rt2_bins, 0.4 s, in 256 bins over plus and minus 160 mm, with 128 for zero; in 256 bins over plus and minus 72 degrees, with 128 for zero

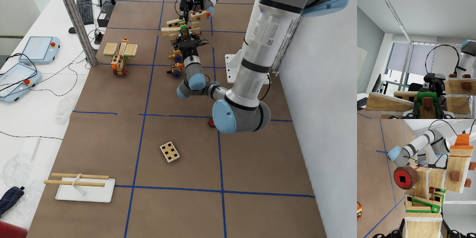R 413 9 314, 17 94 -29, 13 27 95, 63. L 397 113 332, 21 -95 24, -97 -17 18, 32. Camera 385 1124 1007, 2 -57 -82, -100 -4 0

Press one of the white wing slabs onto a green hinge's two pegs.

0 129 126 134 101 124 134 186 128 128 128 128 128 128 255
